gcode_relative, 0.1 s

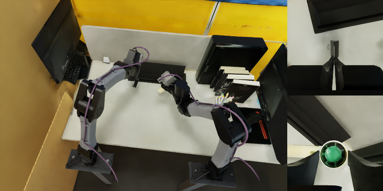R 459 -90 152, 94 26 -21, 33 -69 65, 59. L 475 144 127, 63 -13 -77, -21 -98 0, 1. Camera -189 46 957, 54 3 -84, 10 -99 3

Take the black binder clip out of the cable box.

T1 G91 G1 X-10.8 Y4.4 Z1.0 A-2.7 B-2.0 C2.5 S17.9
T2 G91 G1 X-9.9 Y-3.8 Z-1.1 A0.1 B0.3 C-1.7 S0.0
